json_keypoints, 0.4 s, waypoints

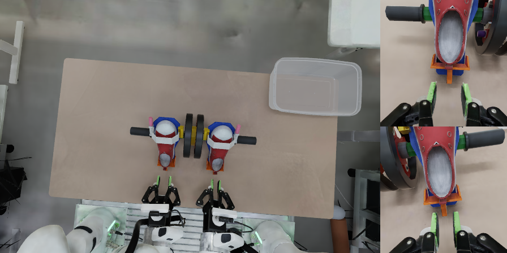R 277 -98 97, 79 -5 -61, -8 -100 -2, 21. L 274 95 85, 82 0 -58, 1 -100 0, 35. Camera 448 11 819, 5 0 -100, 8 -100 0
{"right": {"points": [181.9, -92.5, 170.0, 278.8, -77.8, 97.9, 275.6, -118.9, 97.0]}, "left": {"points": [176.3, 94.3, 154.3, 274.5, 67.4, 85.2, 274.1, 122.0, 84.9]}}

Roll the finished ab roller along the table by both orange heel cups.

{"right": {"points": [172.8, -94.3, 148.7, 273.1, -75.5, 82.2, 272.6, -116.6, 82.7]}, "left": {"points": [176.2, 94.3, 154.2, 274.5, 67.6, 85.1, 274.1, 122.1, 84.9]}}
